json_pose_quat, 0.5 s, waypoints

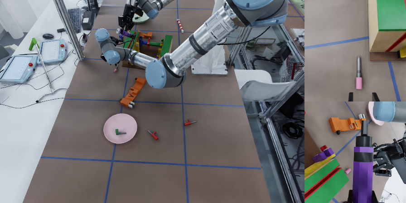R 625 -17 244, 29 63 -72, 58 48 66, 31. L 694 138 101, 1 -29 -96, -99 14 -5, 35. Camera 377 1112 1026, 3 -58 -82, -100 -4 0
{"right": {"position": [0.625, -0.017, 0.244], "rotation": [0.016, 0.346, 0.859, 0.376], "gripper": 0.031}, "left": {"position": [0.694, 0.138, 0.101], "rotation": [0.091, 0.646, -0.749, 0.113], "gripper": 0.035}}

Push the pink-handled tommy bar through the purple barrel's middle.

{"right": {"gripper": 0.000}, "left": {"position": [0.699, 0.125, 0.033], "rotation": [0.094, 0.647, -0.752, 0.080]}}
